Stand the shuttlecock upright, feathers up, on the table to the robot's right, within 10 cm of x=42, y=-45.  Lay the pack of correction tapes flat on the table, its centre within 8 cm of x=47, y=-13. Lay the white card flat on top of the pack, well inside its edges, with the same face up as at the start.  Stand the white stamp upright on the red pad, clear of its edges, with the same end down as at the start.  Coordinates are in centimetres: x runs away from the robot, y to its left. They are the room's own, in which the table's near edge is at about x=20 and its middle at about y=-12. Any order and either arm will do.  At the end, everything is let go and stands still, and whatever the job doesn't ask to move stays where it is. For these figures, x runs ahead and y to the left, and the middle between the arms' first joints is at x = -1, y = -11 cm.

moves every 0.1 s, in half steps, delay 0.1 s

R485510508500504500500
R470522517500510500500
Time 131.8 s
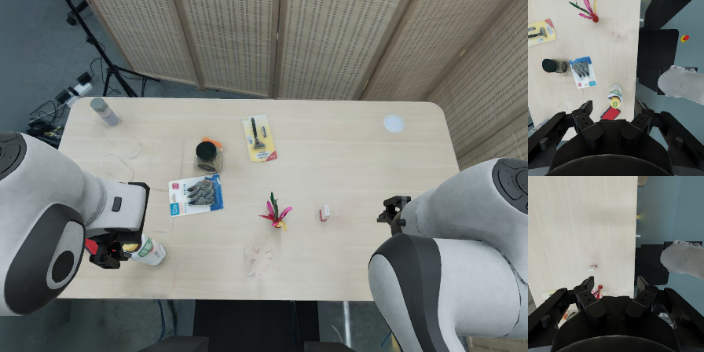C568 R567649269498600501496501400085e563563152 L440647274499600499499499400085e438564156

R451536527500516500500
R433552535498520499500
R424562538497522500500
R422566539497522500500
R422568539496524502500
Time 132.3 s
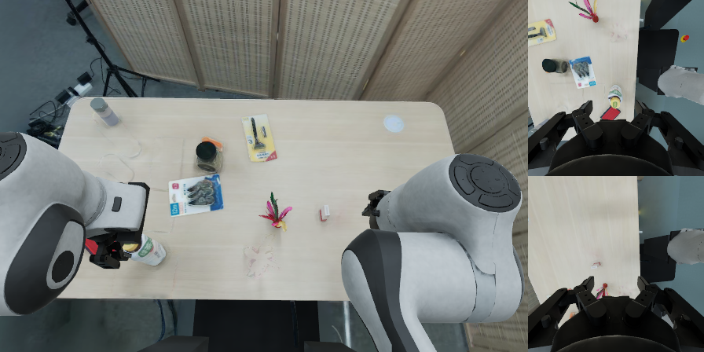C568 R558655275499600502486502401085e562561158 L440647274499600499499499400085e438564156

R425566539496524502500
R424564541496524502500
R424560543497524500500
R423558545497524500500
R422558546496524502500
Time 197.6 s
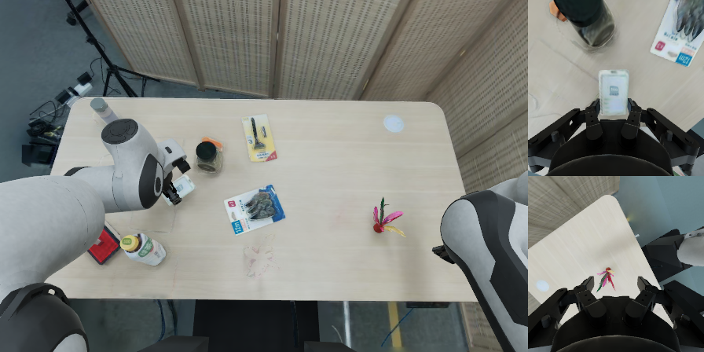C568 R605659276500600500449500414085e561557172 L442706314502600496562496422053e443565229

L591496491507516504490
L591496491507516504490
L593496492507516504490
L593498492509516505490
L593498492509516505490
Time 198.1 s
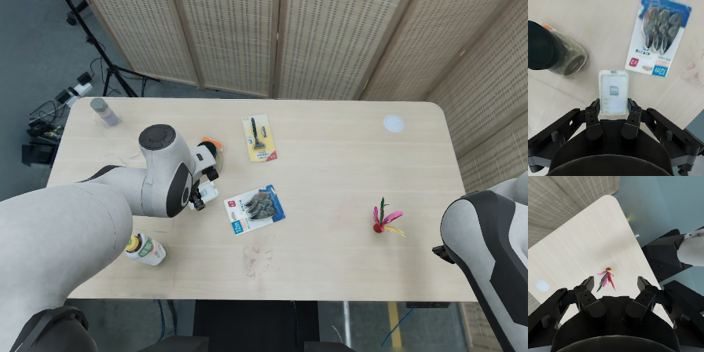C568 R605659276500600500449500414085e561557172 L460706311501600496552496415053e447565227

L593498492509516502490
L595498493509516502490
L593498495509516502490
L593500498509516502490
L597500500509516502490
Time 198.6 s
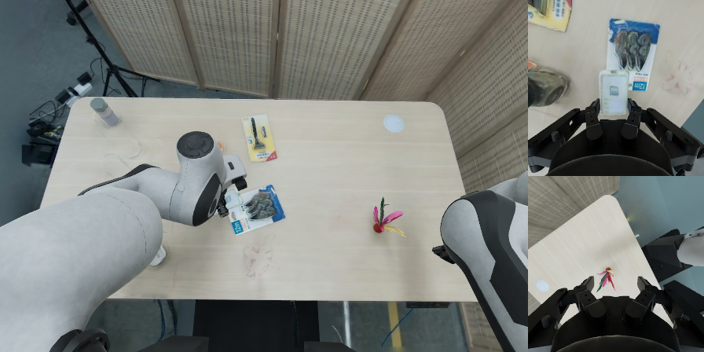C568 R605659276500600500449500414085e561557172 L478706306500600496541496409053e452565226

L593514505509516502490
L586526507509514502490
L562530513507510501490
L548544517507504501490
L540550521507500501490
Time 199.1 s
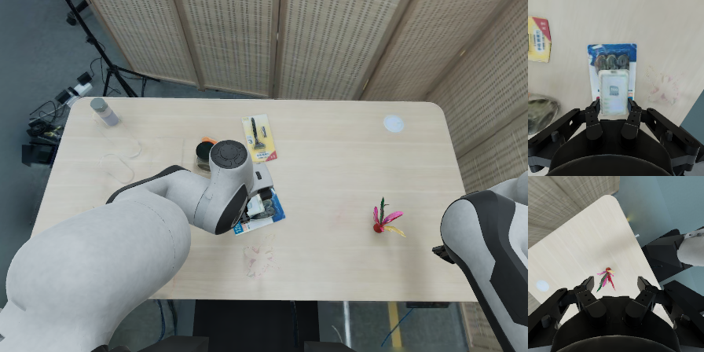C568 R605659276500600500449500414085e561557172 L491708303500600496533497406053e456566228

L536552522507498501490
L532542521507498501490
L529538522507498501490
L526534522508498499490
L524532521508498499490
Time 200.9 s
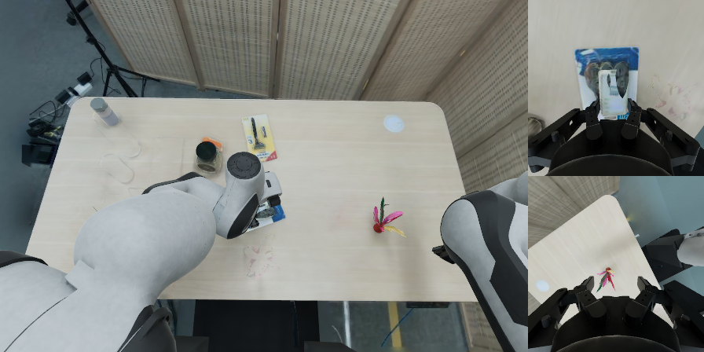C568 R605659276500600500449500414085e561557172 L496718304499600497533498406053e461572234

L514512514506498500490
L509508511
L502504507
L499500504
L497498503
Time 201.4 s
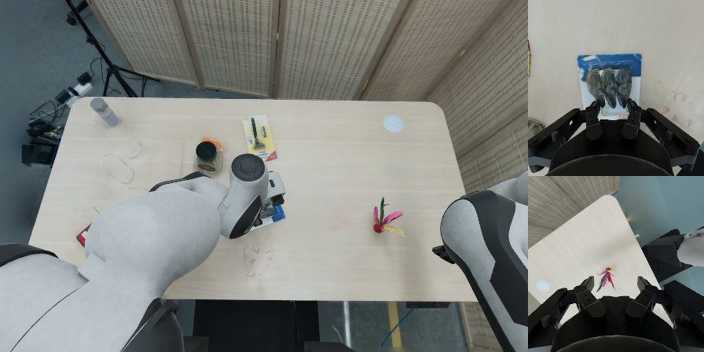C568 R605659276500600500449500414085e561557172 L498720305499600499533499406053e462573236

L497498503
L497498503
L497498503
L497498503
L497498503
L497498503
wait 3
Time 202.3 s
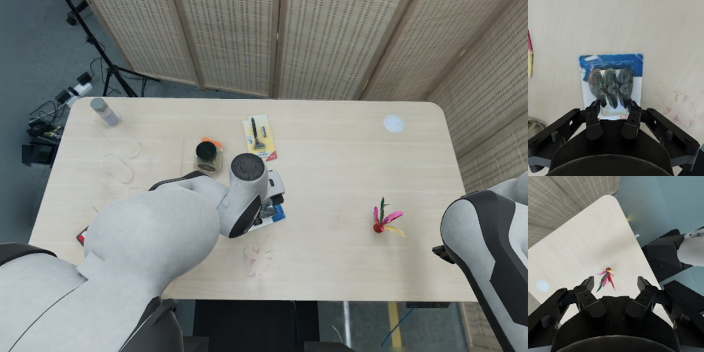C568 R605659276500600500449500414085e561557172 L497719306499600500534500406053e461573236

hold
hold
L500500497500500500525
L498500499500500500525
L498498499500500500525
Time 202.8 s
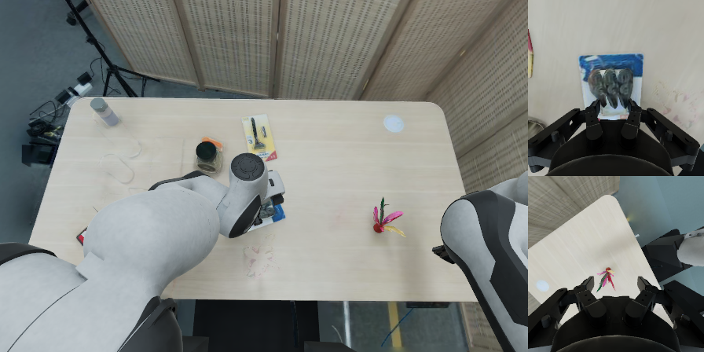C568 R605659276500600500449500414085e561557172 L498719306499600500534500406064e461573236

L498498499500500500518
L498480499500500500510
L498464499
L495430496
L492400491
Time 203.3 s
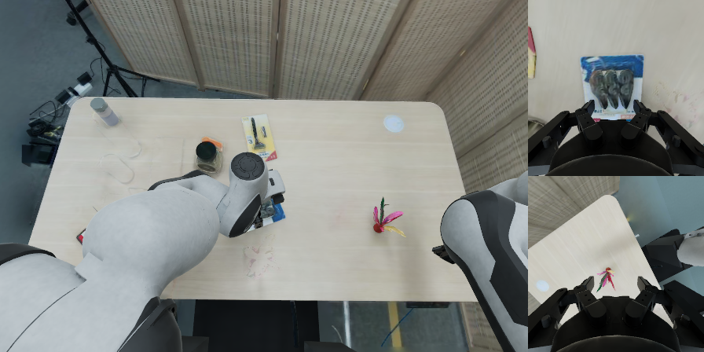C568 R605659276500600500449500414085e561557172 L498718307500600501534501406078e460571234

L478374479
L466362469
L452360454
L443364444
L436370436494504500500
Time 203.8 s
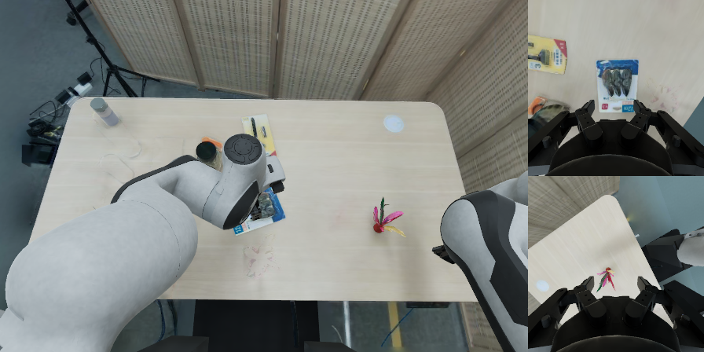C568 R605659276500600500449500414085e561557172 L494694307499600502535502406078e453563220

L435376435494504500500
L444396439496504499500
L453416444496506499500
L468448452496506499500
L478472458493506499500
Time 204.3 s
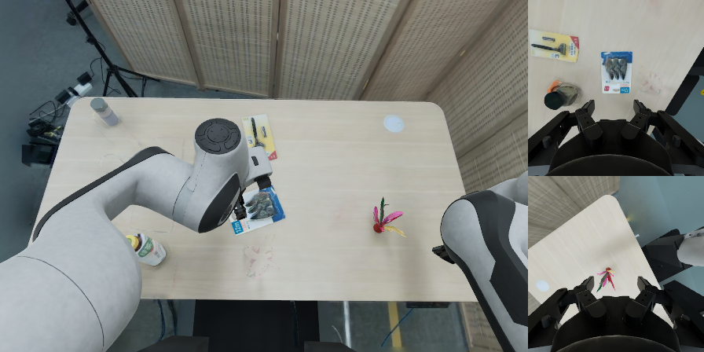C568 R605659276500600500449500414085e561557172 L487678302499600503535503406078e446558207

L486490464493504499500
L489498470493504499500
L490498471493504499500
L491496474493504499500
L492496475493504499500
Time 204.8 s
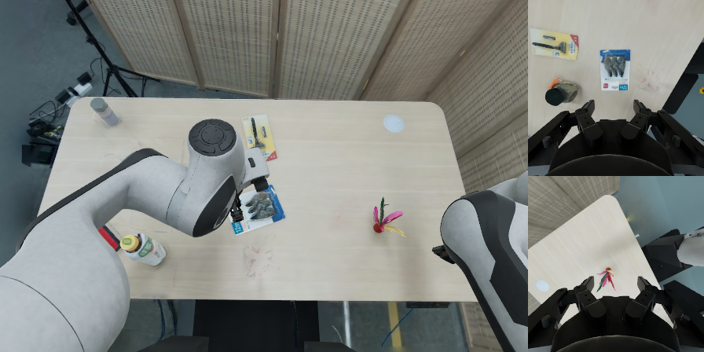C568 R605659276500600500449500414085e561557172 L486678301498600502535503406078e445557204

L492494475494504498500
L492494475494504498500
L492494475494504498500
L492494475494504498500
L492494475494504498500
L492494478494504498500
L497494482
L502496488
L504498493
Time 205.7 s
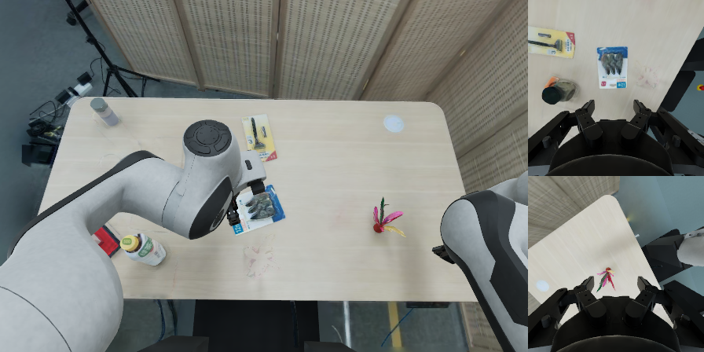C568 R605659276500600500449500414085e561557172 L484677299499600501534501406078e444557203

L505500494
L505500494
L507500495
L507498495
L507498495
L507498495
L507498495
L507500495
L505500497
L504500498
hold
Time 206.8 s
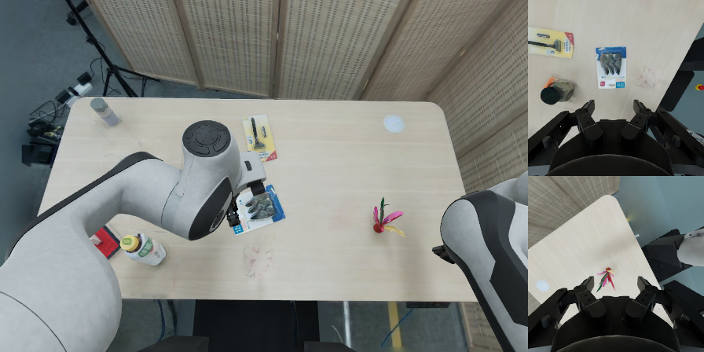C568 R605659276500600500449500414085e561557172 L485677298499600500533500406078e444557202

hold
hold
hold
hold
hold
hold
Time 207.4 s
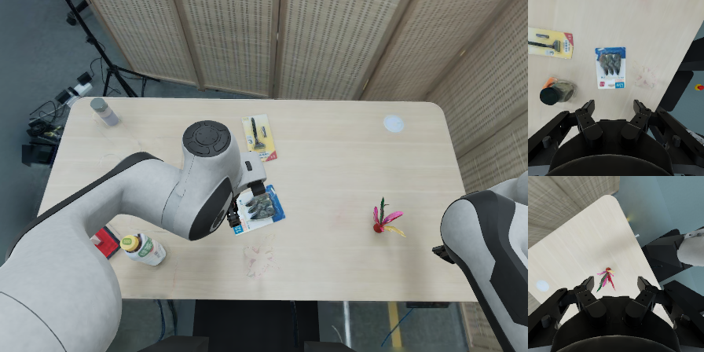C568 R605659276500600500449500414085e561557172 L485677298499600500533500406078e444557202

hold
hold
hold
hold
hold
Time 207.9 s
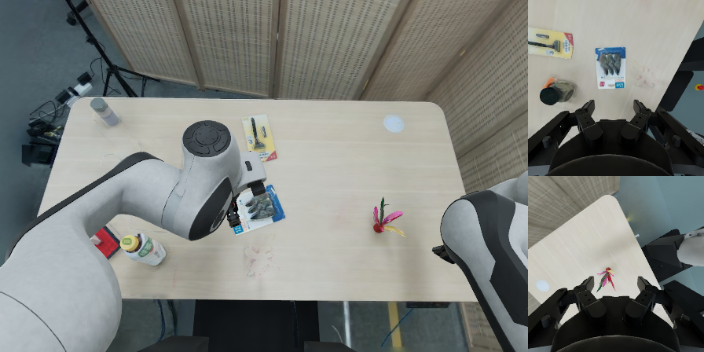C568 R605659276500600500449500414085e561557172 L485677298499600500533500406078e444557202

done
